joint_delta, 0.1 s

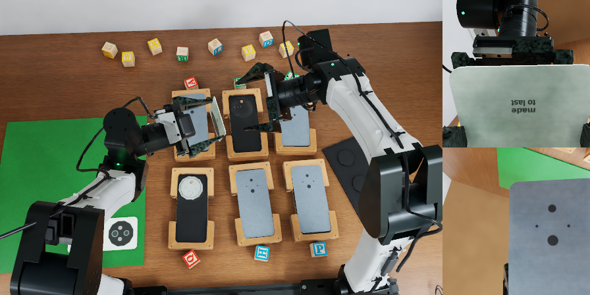R joints 9 111 88 -47 -57 94, 393 -39 197, 4 86 -51, -95 -12 -28, 99. L joints -11 94 38 56 64 17, 343 32 234, 27 -96 -1, -92 -26 -29, 73. Camera 17 32 916, 36 -2 -93, -4 -100 0

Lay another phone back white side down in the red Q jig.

R544496494507493503501 L500500500500500500489
